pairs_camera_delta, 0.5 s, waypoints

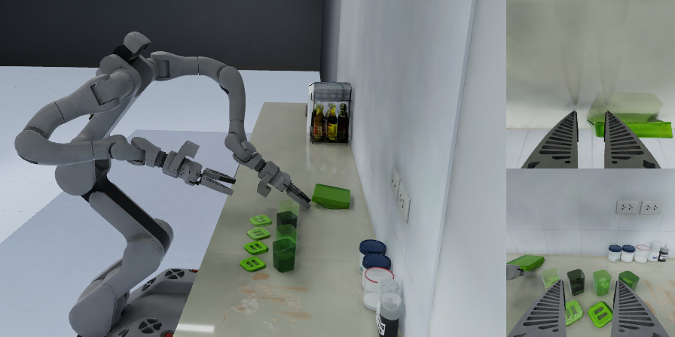R -78 61 1732, 93 36 8, -5 34 -94, 89. L 225 141 2093, 78 61 13, 11 -34 93, 48. Camera 873, 0 -94 -34

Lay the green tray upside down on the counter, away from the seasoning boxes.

R: position x=+0 y=+0 z=+0 rotation rx=+0.0 ry=+0.0 rz=+0.1 grip=+1 | L: position x=-33 y=-8 z=+2 rotation rx=+0.0 ry=+0.1 rz=-0.3 grip=+2
